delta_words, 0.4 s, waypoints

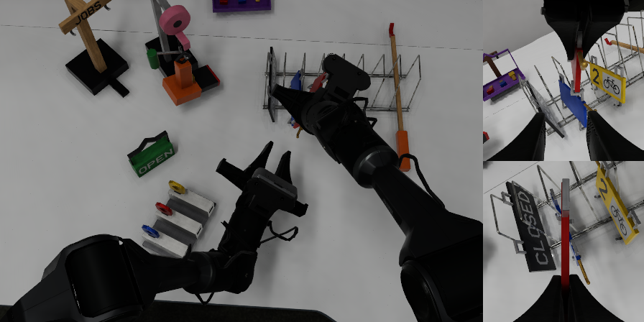R 117 798 447, -8 80 60, 86 35 -36, 5. L 60 822 371, 35 12 93, 86 36 -37, 29. Camera 954, 0 92 40, 100 0 0

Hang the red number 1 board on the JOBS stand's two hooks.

R left 13 down 2 away 4 cw 1 close 5 L right 1 up 3 near 2 tipaway 1 open 1
